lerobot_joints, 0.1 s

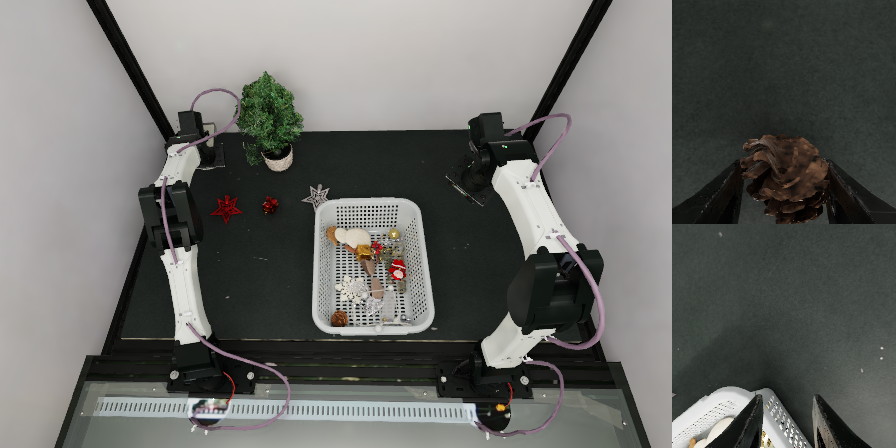R joints 5 94 89 -60 0 45, 390 -269 200, 43 4 -90, -57 -76 -31, 26. L joints 10 144 126 -37 2 3, 615 406 52, 57 7 -82, 11 -99 0, 42. Camera -182 -16 941, 54 4 -84, 2 -100 -4
{"right_j1.pos": 4.7, "right_j2.pos": 94.2, "right_j3.pos": 89.2, "right_j4.pos": -59.8, "right_j5.pos": -0.3, "right_j6.pos": 44.9, "right_grip.pos": 28, "left_j1.pos": 9.7, "left_j2.pos": 143.9, "left_j3.pos": 125.8, "left_j4.pos": -36.8, "left_j5.pos": 1.8, "left_j6.pos": 2.9, "left_grip.pos": 45}

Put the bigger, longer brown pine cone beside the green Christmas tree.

{"right_j1.pos": 4.7, "right_j2.pos": 94.2, "right_j3.pos": 89.2, "right_j4.pos": -59.8, "right_j5.pos": -0.3, "right_j6.pos": 44.9, "right_grip.pos": 28, "left_j1.pos": 9.6, "left_j2.pos": 147.6, "left_j3.pos": 127.1, "left_j4.pos": -32.7, "left_j5.pos": 2.9, "left_j6.pos": 3.2, "left_grip.pos": 40}
